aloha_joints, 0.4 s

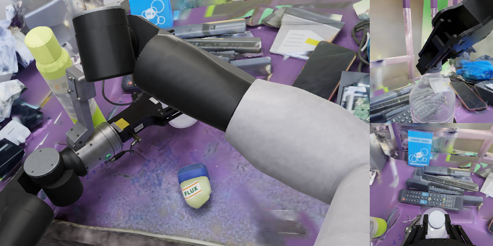R joints 55 16 -63 -93 102 37 -80, 545 13 193, 68 6 -73, 15 -99 6, 28. L joints -6 5 17 -73 -10 -4 -27, 541 5 79, 75 -65 -11, -64 -76 10, 61. Camera 6 -207 731, 56 22 -79, 12 -97 -19
[-0.113, 0.094, 0.294, -1.276, -0.175, -0.073, -0.474, 0.86, 0.957, 0.275, -1.107, -1.618, 1.782, 0.651, -1.388, 0.39]

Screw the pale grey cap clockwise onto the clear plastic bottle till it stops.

[-0.113, 0.093, 0.294, -1.273, -0.174, -0.074, -0.473, 1.00, 0.961, 0.272, -1.108, -1.615, 1.782, 0.650, -1.386, 0.99]
